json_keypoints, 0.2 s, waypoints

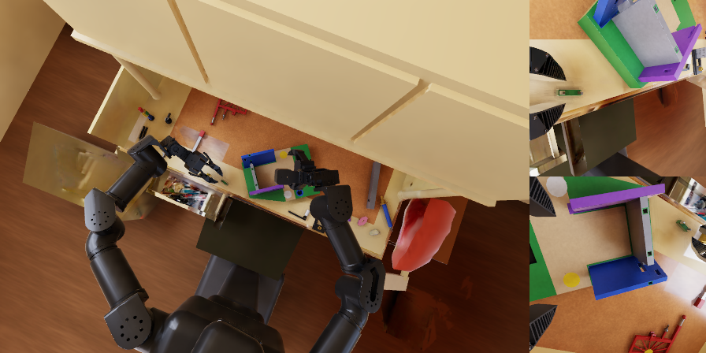R 588 14 140, 12 42 -90, 89 35 28, 93. L 454 274 38, -16 -69 -70, -97 23 -1, 26. Camera 413 46 1126, 11 4 -99, 38 -93 0
{"right": {"points": [573.6, -35.8, 248.1, 537.4, -5.6, 124.1, 638.7, 34.3, 156.1]}, "left": {"points": [472.6, 357.0, 122.5, 431.2, 279.3, 37.7, 476.3, 268.6, 38.2]}}

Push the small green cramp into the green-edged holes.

{"right": {"points": [573.3, -35.5, 248.2, 537.1, -5.4, 124.0, 638.6, 34.5, 156.2]}, "left": {"points": [470.6, 352.8, 117.5, 428.6, 275.2, 32.8, 474.4, 264.3, 33.2]}}
